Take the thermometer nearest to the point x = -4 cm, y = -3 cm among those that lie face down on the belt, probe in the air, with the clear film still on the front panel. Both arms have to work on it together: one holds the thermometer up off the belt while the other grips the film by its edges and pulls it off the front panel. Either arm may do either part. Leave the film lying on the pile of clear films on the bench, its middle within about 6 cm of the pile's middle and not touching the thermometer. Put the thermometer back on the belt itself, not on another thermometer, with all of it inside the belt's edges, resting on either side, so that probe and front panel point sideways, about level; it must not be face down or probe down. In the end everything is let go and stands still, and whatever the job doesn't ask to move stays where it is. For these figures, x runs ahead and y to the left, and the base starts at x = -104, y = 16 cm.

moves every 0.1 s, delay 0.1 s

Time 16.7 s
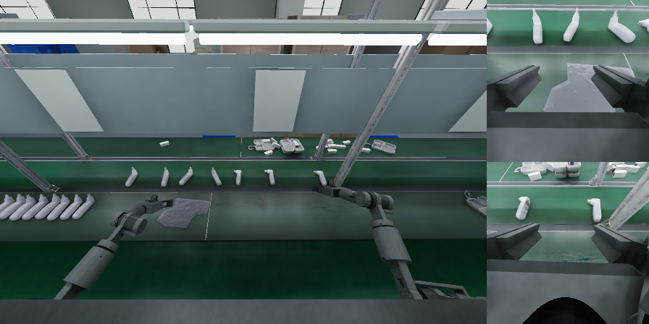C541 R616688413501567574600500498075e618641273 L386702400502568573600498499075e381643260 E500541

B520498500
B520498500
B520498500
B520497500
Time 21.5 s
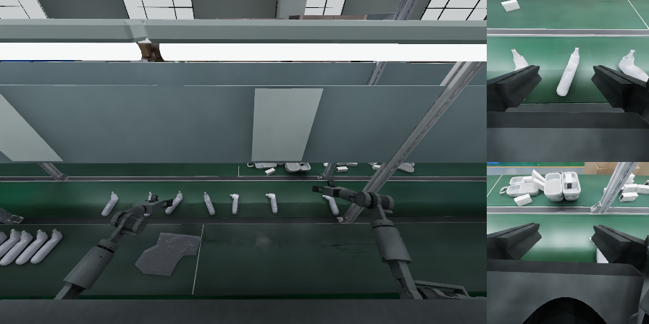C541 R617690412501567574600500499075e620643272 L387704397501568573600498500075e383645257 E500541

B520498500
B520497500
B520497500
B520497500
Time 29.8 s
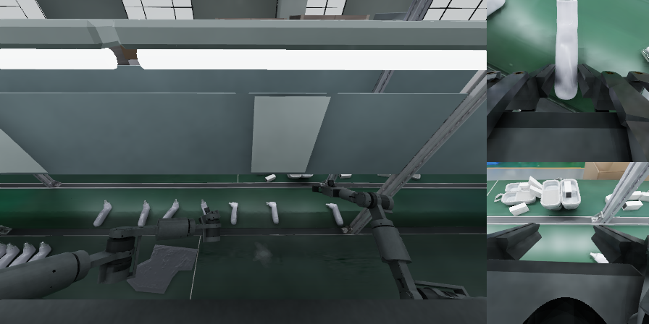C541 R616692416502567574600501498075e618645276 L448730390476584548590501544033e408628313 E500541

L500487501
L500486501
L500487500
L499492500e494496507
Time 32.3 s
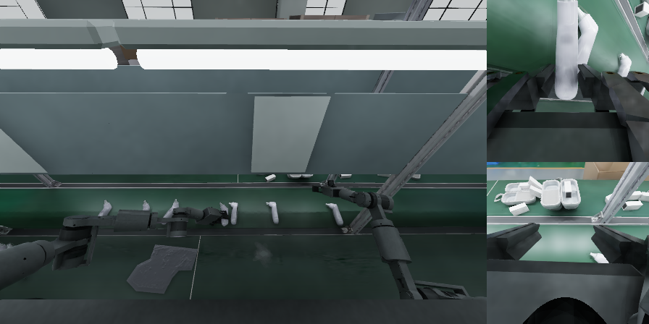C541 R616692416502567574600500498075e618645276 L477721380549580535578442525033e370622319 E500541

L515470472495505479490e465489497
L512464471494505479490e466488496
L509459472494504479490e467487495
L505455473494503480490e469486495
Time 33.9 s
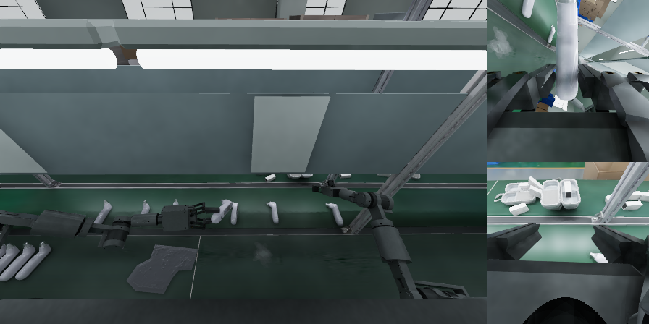C541 R616692416502567574600500498075e618645276 L476655349598511515505408540033e332602311 E500541

hold
hold
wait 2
R495501499500500502500e499500499
R481505495499499506500e498501497
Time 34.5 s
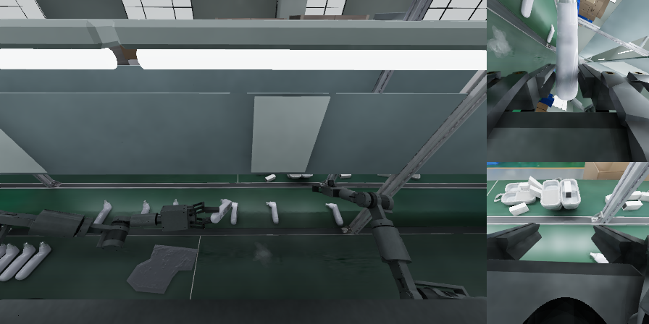C541 R615692416501567574600501498075e617645275 L476655349598511515504408540033e332602311 E500541

R462509488497498511500e495501493
R444511481496498517500e493502489
R430511474495498522500e491503485
R419508467493497526500e489503483
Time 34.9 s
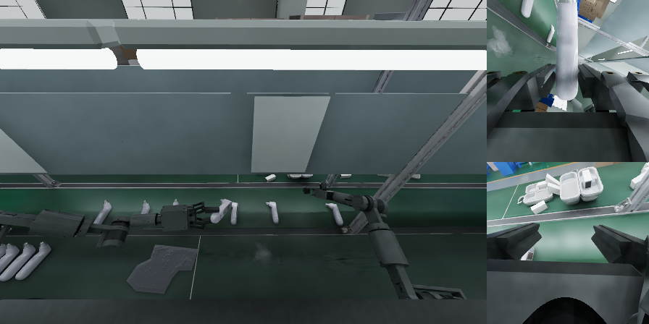C541 R588696407478568570595531500075e614646270 L476655349598511515504408540033e332602311 E500541

R411503461492497529500e488502481
R407495455490497531500e487502479
R407487450488497532500e486501479
R409478449487498533500e486501478
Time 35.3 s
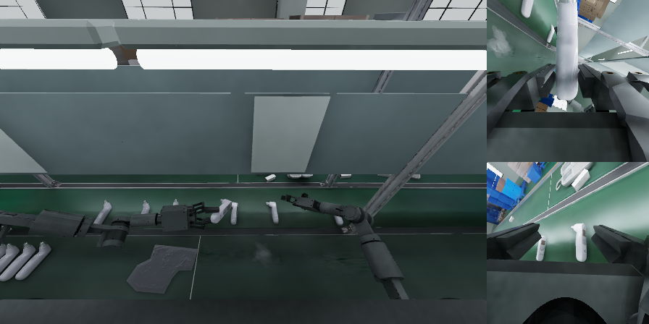C541 R552694390448561559574567496075e609647263 L476655349598511515504408540033e332602311 E500541

R415470448486498533500e486500478
R424462449486498532500e486499478
R434457452485498531500e487498479
R444456457485498529500e487498482
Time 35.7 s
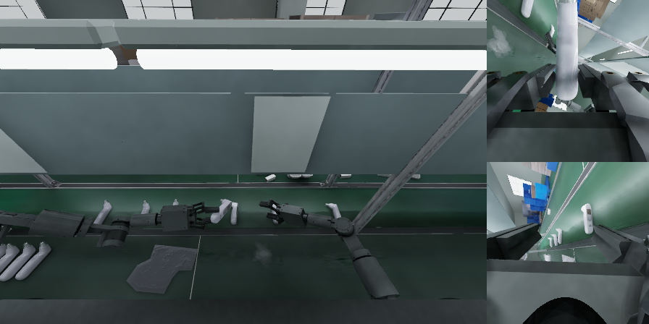C541 R518679368421540546534592480075e603647254 L476655349598511515504408540033e332602311 E500541

R455456464487498526500e489497483
R466459469488498523500e490497486
R475466476490498518500e492498488
R483475484493499513500e494498492
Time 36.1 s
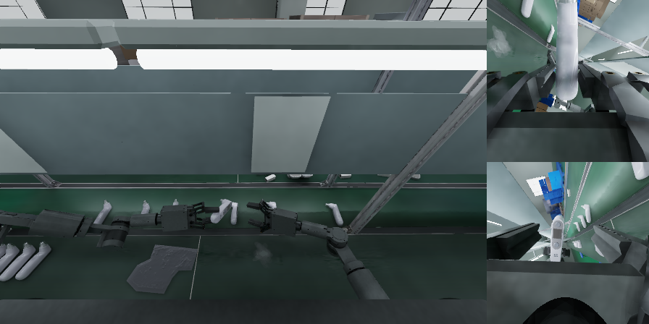C541 R502662355409517539503593464075e599646248 L476655349598511515504408540033e332602311 E500541

R491485491496500507500e497499494
R497495497e499499498
hold
hold
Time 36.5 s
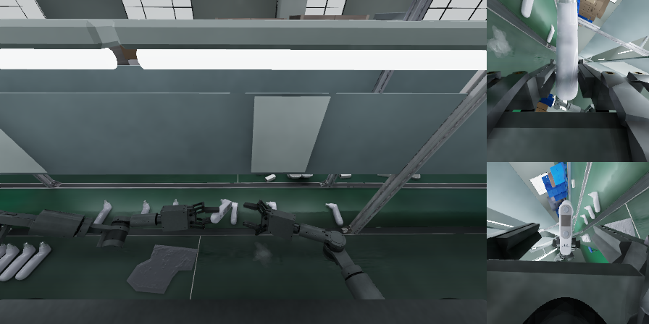C541 R500658352408513538497592460075e598645246 L476655349598511515504408540033e332602311 E500541

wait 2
R495500501500500500460
R490500503500500500460
R488500504500500500466e505502509
R489500504500500500486e510503510
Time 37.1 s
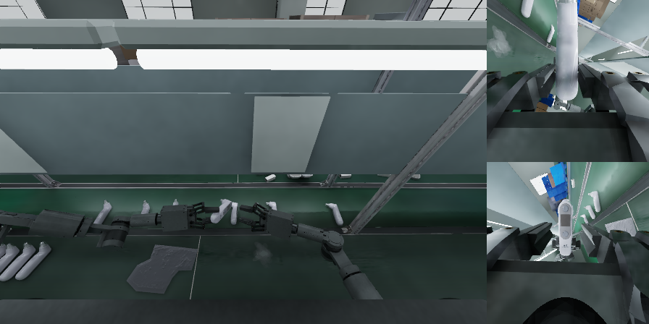C541 R495659353408513538497592460027e598646247 L476655349598511515504408540033e332602311 E500541

R494500502
R495500502
R493500502
R493500502e508502508
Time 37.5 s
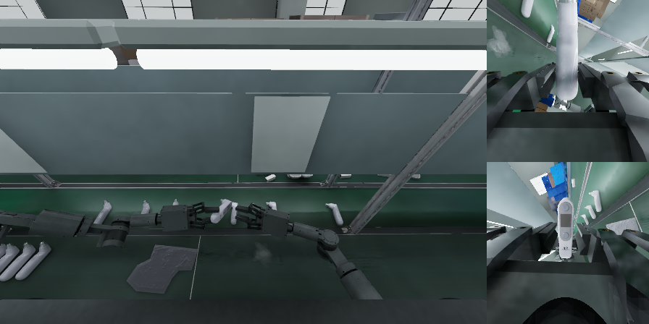C541 R494659354408513538497592460029e599646250 L476655349598511515504408540033e332602311 E500541

R493500502e511502509
R494500502
R495500502
R496500502
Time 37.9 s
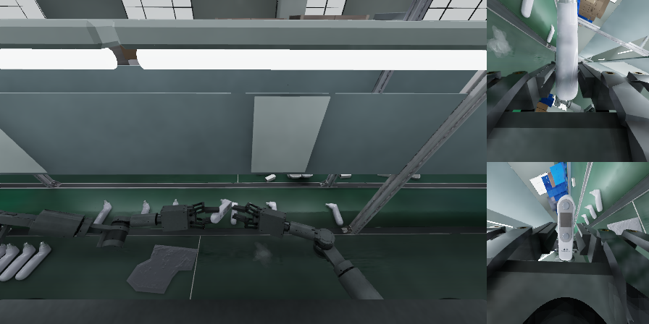C541 R491659355408513538497592460029e601647252 L476655349598511515504408540033e332602311 E500541

R495500502e507501507
R495500501e509502508
R497500501
R497500501
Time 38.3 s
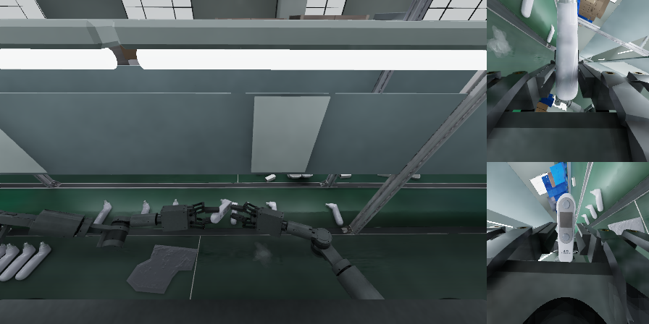C541 R489659355408513538497592460029e602647254 L476655349598511515504408540033e332602311 E500541

R497500501
R497500501
R497500501e507501507
R496500501e508501507
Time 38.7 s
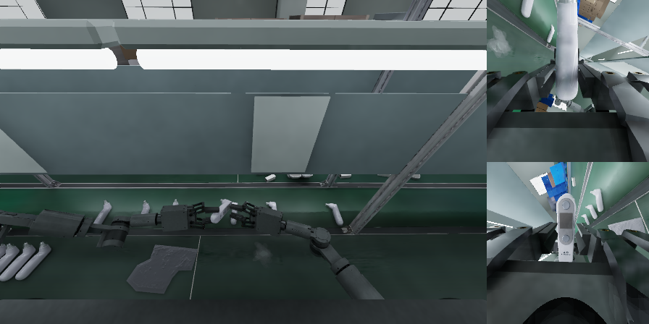C541 R487659355408513537497592460029e602647255 L476655349598511515504408540033e332602311 E500541

R497500502
R496499502
R496500501
R497500501
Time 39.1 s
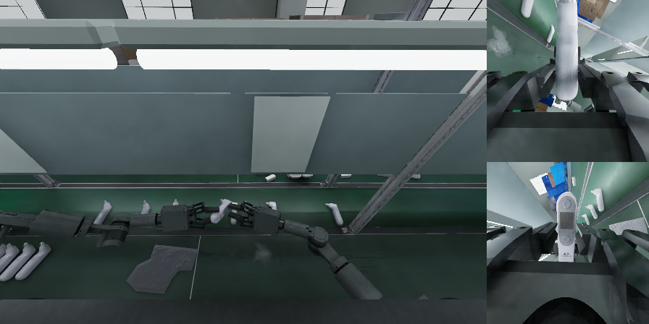C541 R486659356408513538497592460029e603647257 L476655349598511515504408540033e332602311 E500541

Re505500504
Re506501503
hold
hold
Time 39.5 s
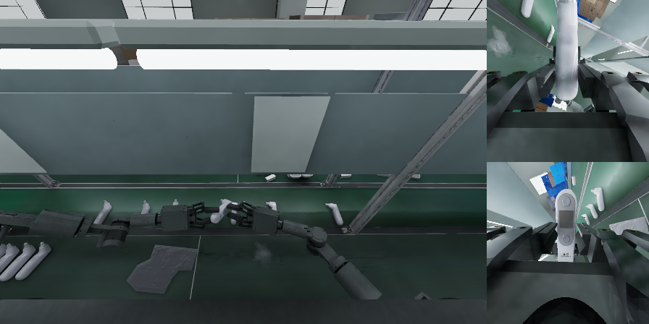C541 R485659356408513538497592460029e604647258 L476655349598511515504408540033e332602311 E500541

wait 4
R498500500
R497500501
R497500502
R496500502
R496500501
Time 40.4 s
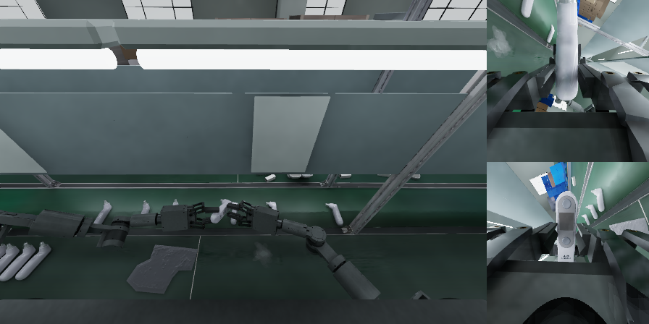C541 R484659357408513538497592460029e604647259 L476655349598511515504408540033e332602311 E500541

R497501500e506500506
R499501500e507501505
hold
R500500500501500500488
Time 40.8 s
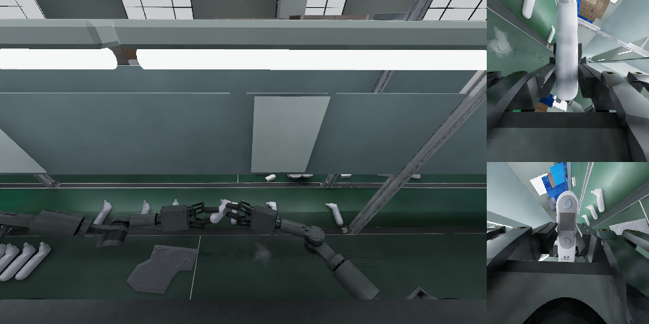C541 R484659357408513538497592460029e604648260 L476655349598512515505409540033e332602311 E500541

R500500500501500500488
R500500500500500500492
R499499500500500500494
R500500500500500500494
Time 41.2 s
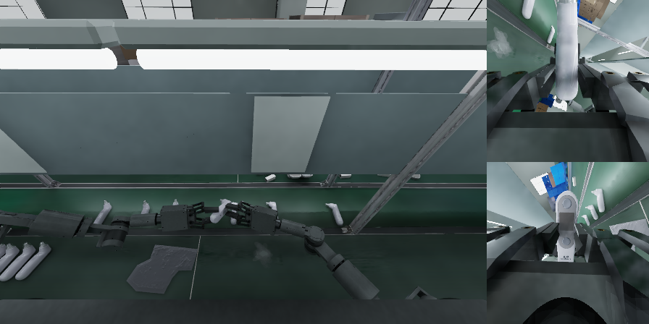C541 R484659358408513538497592461024e604648260 L476655349598512515505409540033e332602311 E500541

R500500500500500500494
R500499500500500500504
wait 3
R502500499
R505499498
R507499497
R507499497
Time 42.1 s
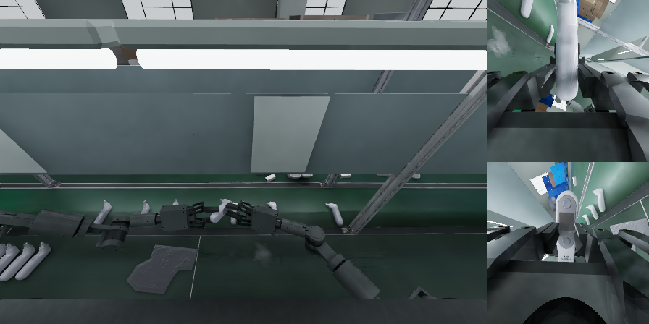C541 R485658357408513538497592461024e606648259 L476655348598511515504408540033e332602311 E500541

R507500497
R507499497
R506499498
R505499498
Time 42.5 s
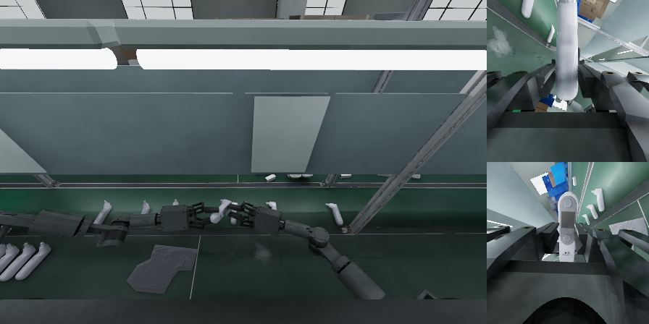C541 R487658356408513538497592461024e608648258 L476655348598511515504408540033e332602311 E500541

R504500498
R503500499
R503499499e507500502
R503499499
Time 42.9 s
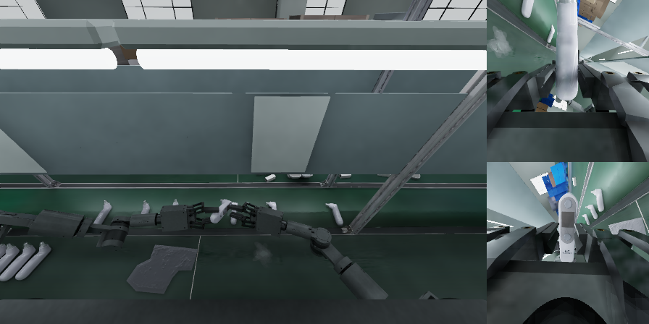C541 R489658355408513538497592461024e609648258 L476655348598511515504408540033e332602311 E500541

R504500499
R504499498
R504500498
R504500499
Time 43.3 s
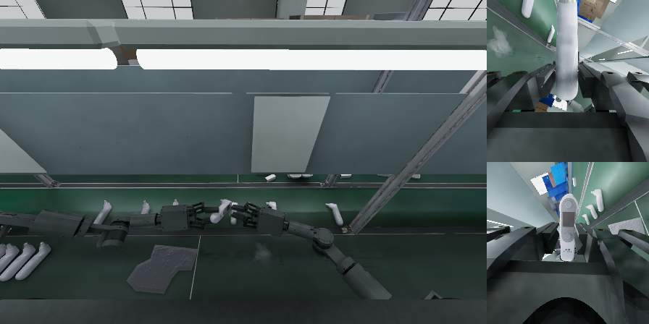C541 R490658355408513538497592461024e611648257 L476655349598511515504408540033e332602311 E500541

R504499499
R504499498
R504500498
R503500499
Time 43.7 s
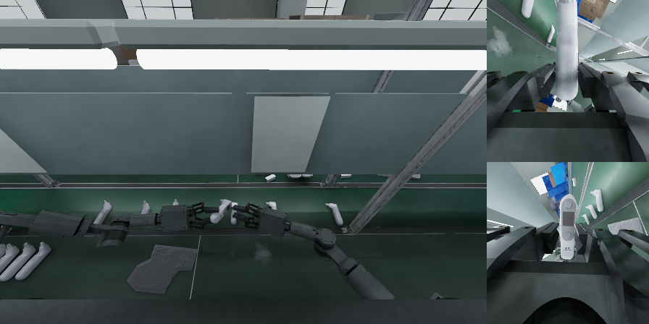C541 R492658354408513538497592461024e612648257 L476655349598511515504408540033e332602311 E500541

hold
hold
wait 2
L499503504501499500490e501502499
L496510515502496501490e503505498
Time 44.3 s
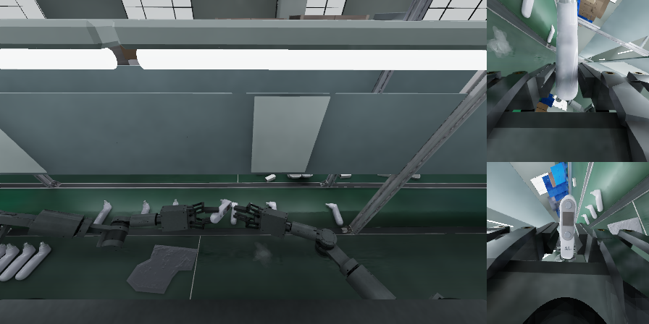C541 R492658354408513538497592461024e613648256 L476656349598511516504408539033e332603311 E500541

L493519528503492502490e505508498
L489528538505489504490e508512497
L484536546506487505490e510516495
L478544550506485507490e512518494
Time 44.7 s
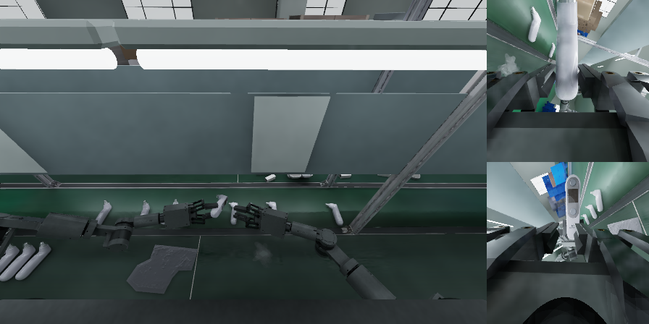C541 R492658354408513538497592461024e613648256 L471668365594515532504405532033e335608310 E500541

L471549551506483509490e513519493
L465553549505483510490e514519492
L460555544504483511490e515519491
L457555537503484512490e514518490
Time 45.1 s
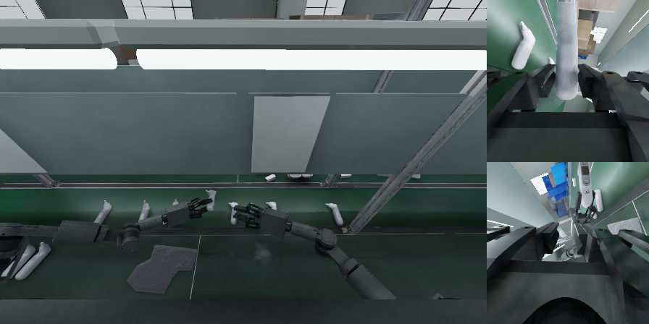C541 R492658354408513538497592461024e613648256 L455690387579525556513404524033e341615307 E500541

L457552528502485512490e513517490
L460547520501487511490e512515491
L465540514500490509490e510512492
L473530508500493507490e508509494
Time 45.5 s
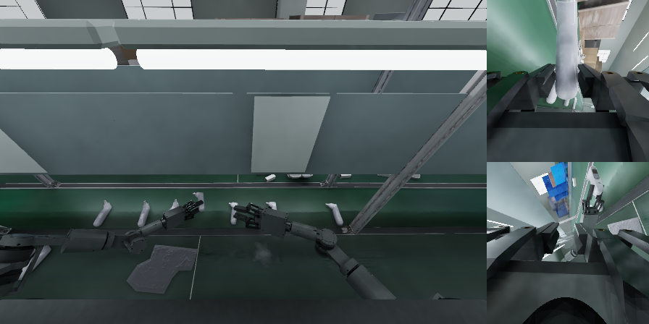C541 R492658354408513538497592461024e613648256 L438711397562535570525406525033e346622303 E500541

L485517503499496504490e504505496
L495506501e501502498
hold
hold
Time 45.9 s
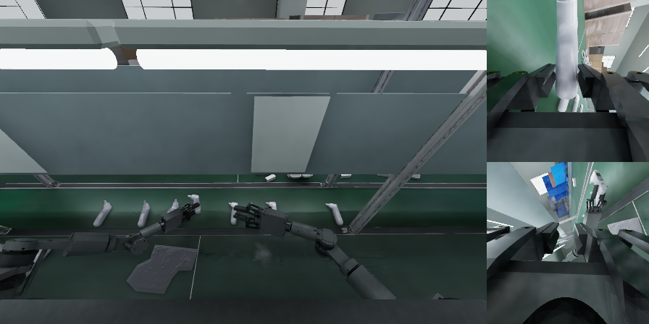C541 R492658354408513538497592461024e613648257 L434715398558538572527408527033e348624302 E500541

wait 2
R498501497502498499500e500500502
R493507489505494495500e500500507
R487515479509488490500e500500513
R485526472513483485500e500500520
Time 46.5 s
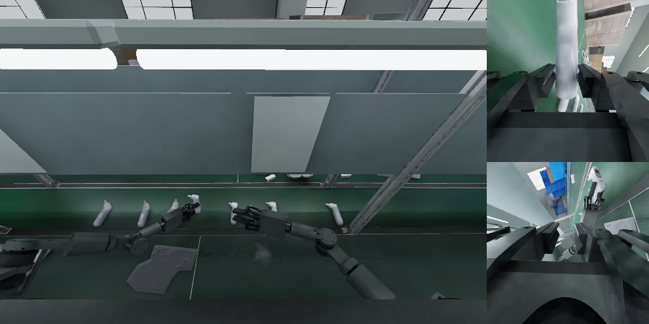C541 R489663347406520527512595471024e613648261 L434715398558538572527408527033e348624302 E500541

R489537469516480480500e500500525
R498549469517477476500e500499528
R511558473517476473500e500497531
R526562482517477471500e500496531
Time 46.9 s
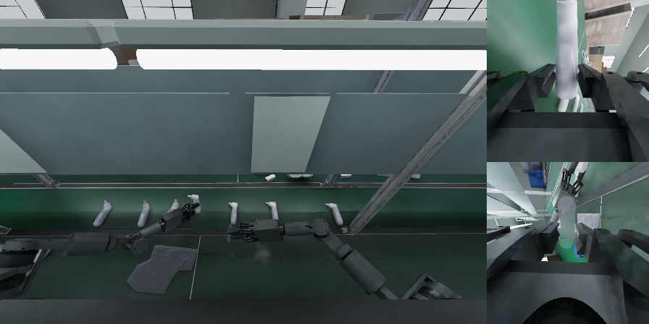C541 R489681335411546506546589500024e613647271 L434715398558538572527408527033e348624302 E500541

R541563493516478470500e500495531
R552559503513480470500e500494531
R559550512511484471500e500493529
R560538517510487474500e500494525
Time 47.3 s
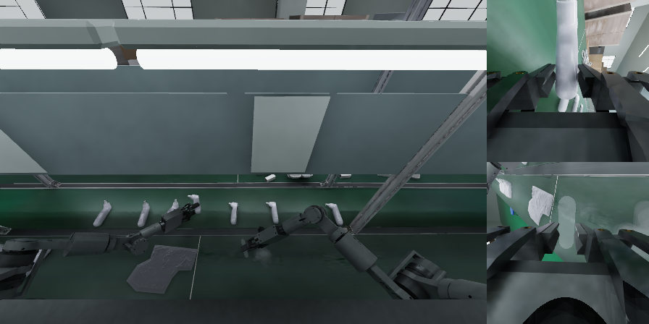C541 R510707334441581495575557534024e613645283 L434715398558538572527408527033e348624302 E500541

R555527518507490478500e500494520
R542516516505493483500e499495516
R525508511503496490500e499497509
R509502505501499497500e500499503
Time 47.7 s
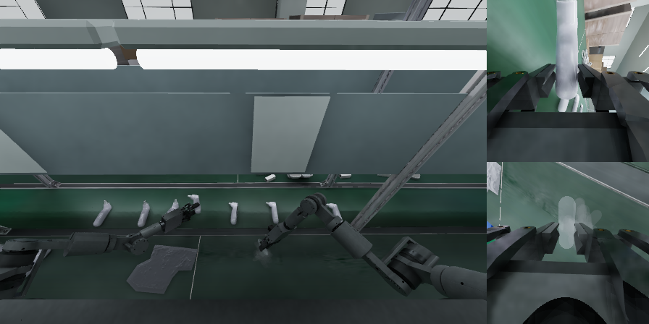C541 R528715340464593497582533547024e613643290 L434715398558538572527408527033e348624302 E500541

hold
hold
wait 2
R500505500 L500504500
R500510500 L500509500
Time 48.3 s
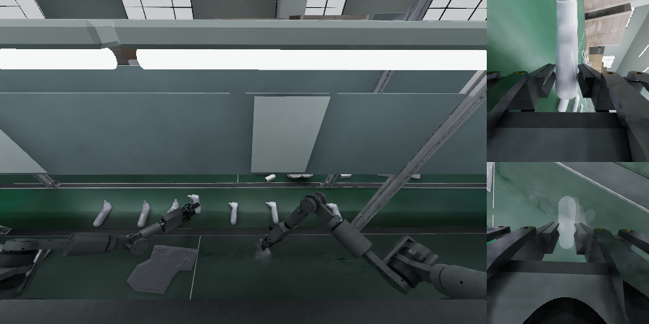C541 R529716341464593497582533547024e613643290 L433716398557538573527408527033e348624302 E500541

R500510500 L500510500
R500509500 L501509500
R500506500 L501505500
R500505499 L500504500
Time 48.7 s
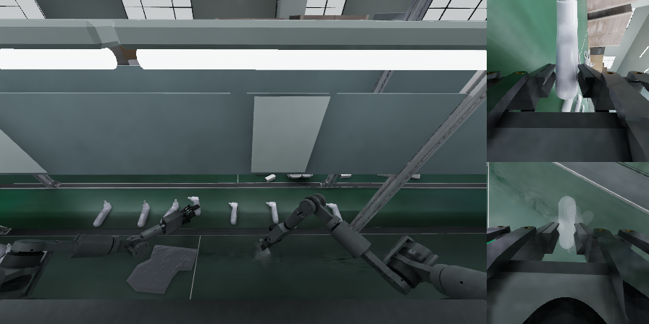C541 R529719342464593498582533547024e613643290 L433720398557538572527408527033e351626302 E500541

R500506500 L500506500
R500506500 L501506500
R500506499 L501505499
R500505499 L500505500
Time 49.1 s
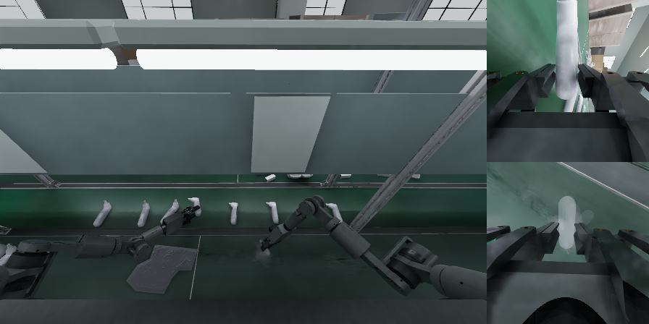C541 R529722342464593498582533547024e612643290 L433723398557538573527408527033e354627302 E500541

R500504500 L500504500
R500504500 L501503500
R500504500 L501503500
R499504500 L500503500
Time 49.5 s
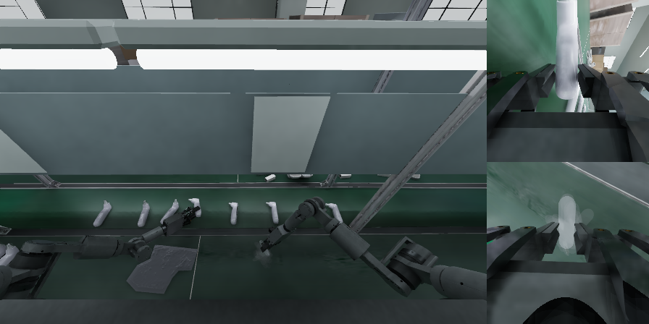C541 R529724342464593497582533547024e612643289 L433724398557538573527408527033e356628302 E500541

R500504500 L500504500
R500503500 L500503500
R500503500 L501503500
R500504499 L501503500
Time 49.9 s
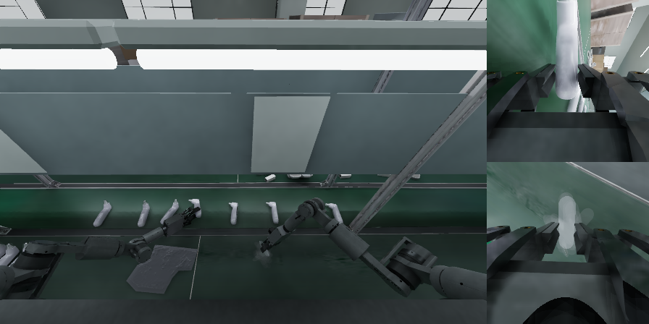C541 R529725342464593498582533547024e612643289 L433726398557538573527408527033e357629302 E500541

R500504500 L501503500
R500503500 L500504500
R500503500 L500503500
R500503500 L500502500
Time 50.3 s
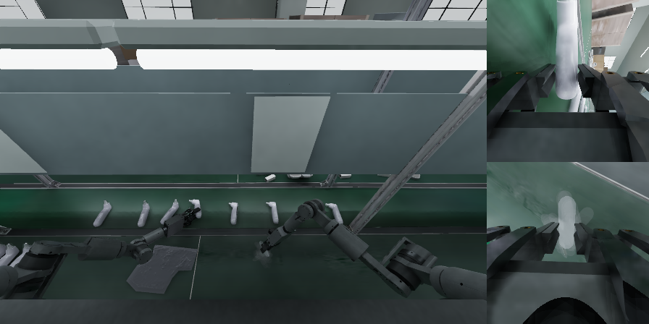C541 R529727342464593498582533547024e612643289 L433728398557538573527408527033e359629302 E500541

hold
hold
hold
hold
R500500500500500500514 L500500500500500500514
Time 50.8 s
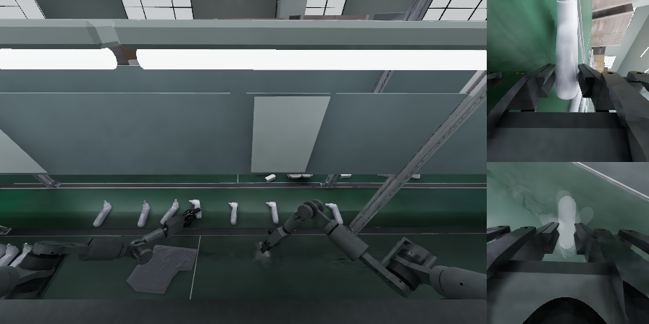C541 R529727342464593497582533547025e612643289 L433728398557538573527408527033e360630302 E500541

R500500500500500500514 L500500500500500500511
R500500500500500500511 L500500500500500500510
hold
hold
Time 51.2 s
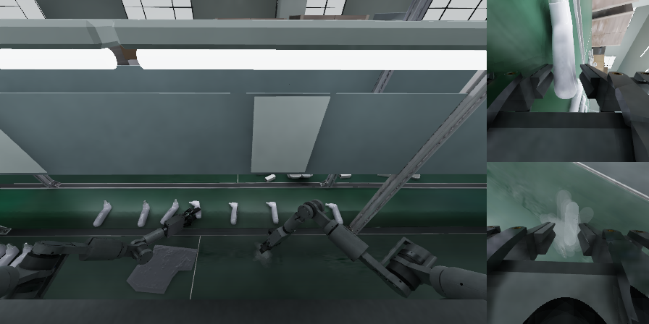C541 R529727342464593498582533547036e612643289 L433728398557538573527408527041e360630302 E500541

hold
hold
R500495500 L496499495
R500490500 L493498490
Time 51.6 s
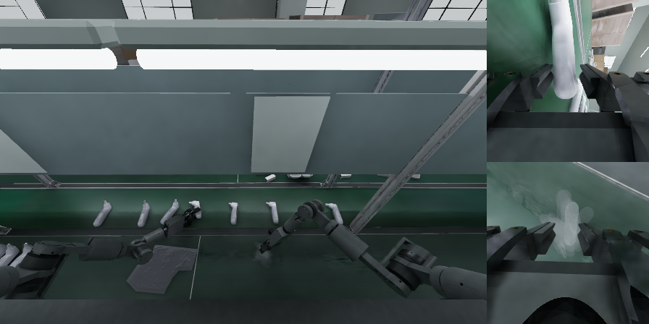C541 R529726341464593497582533547036e612643289 L433727397558538572527408527041e358629301 E500541

R500488500 L492497490
R500488500 L490497490
R500492500 L493498493
R500493500 L495495495
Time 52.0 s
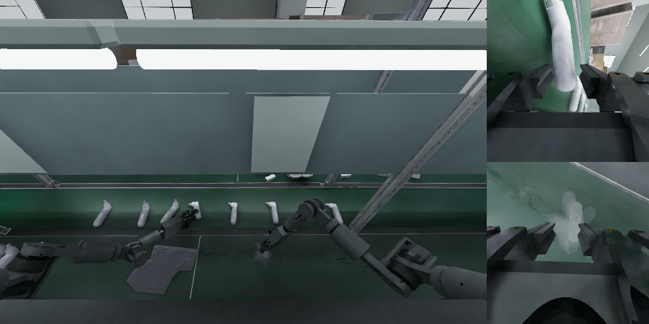C541 R529723341464593497582533547036e612643289 L430726393558538572527408527041e354628300 E500541

R500490500 L496489495
R500489501 L496488495
R500489501 L495488496
R500489500 L495488496
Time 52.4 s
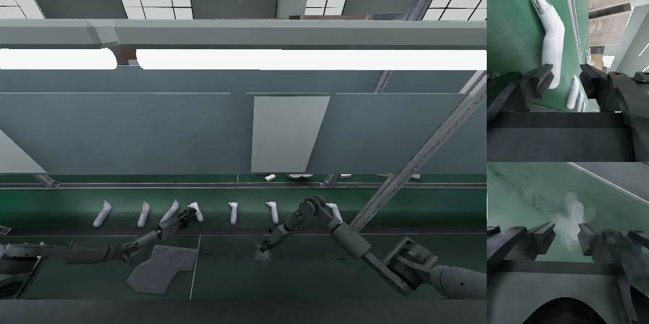C541 R529719340464593497582533547036e613643290 L429721391558538572527407526041e348625298 E500541

R500489500 L495489496
R500489500 L496489495
R500489501 L496488496
R499492501 L497491497
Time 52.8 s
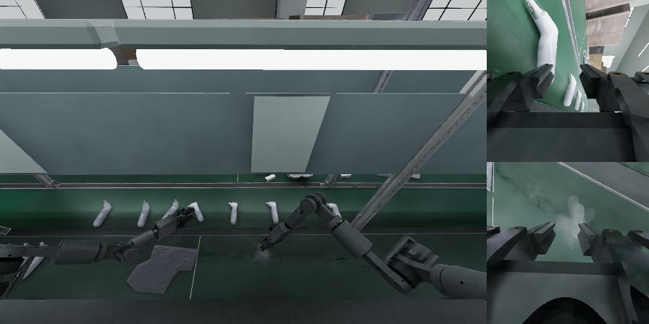C541 R529714340464593497582533547036e613643290 L427715390558538572527407527041e342623297 E500541

R499497500 L498496499
R500499500
hold
hold
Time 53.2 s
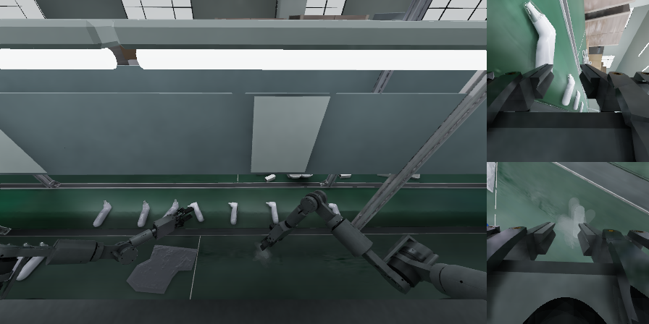C541 R529714340464593497582533547036e613643291 L427715389558538573527407527041e341622296 E500541

hold
hold
hold
hold
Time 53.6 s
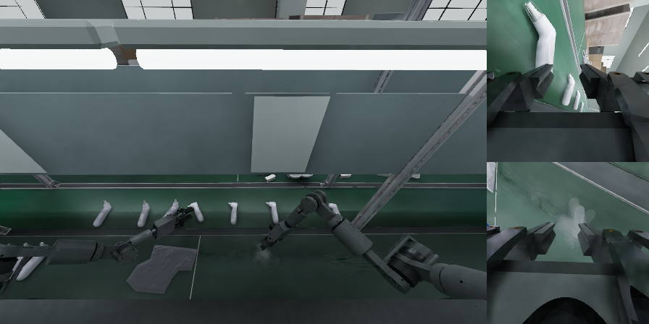C541 R529713340464593497582533547036e613643291 L427715389558538572527407527041e341622296 E500541

hold
hold
hold
hold
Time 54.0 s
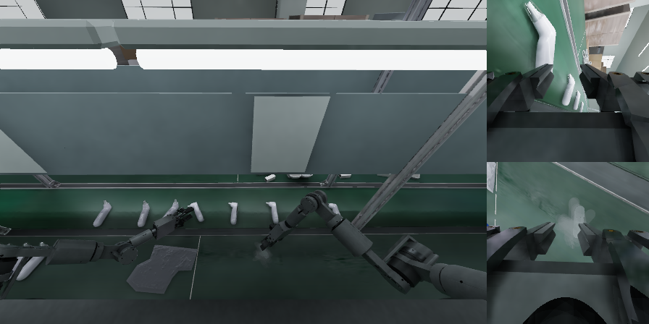C541 R529713340464593497582533547036e613643291 L427715389558538572527407527041e341622296 E500541

hold
hold
hold
hold
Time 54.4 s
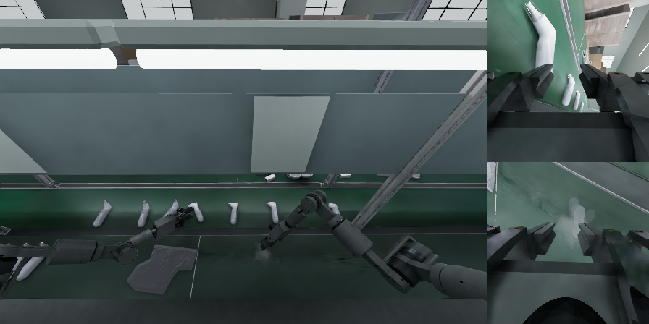C541 R529713340464593497582533547036e613643291 L427715389558538572527407527041e341622296 E500541

done
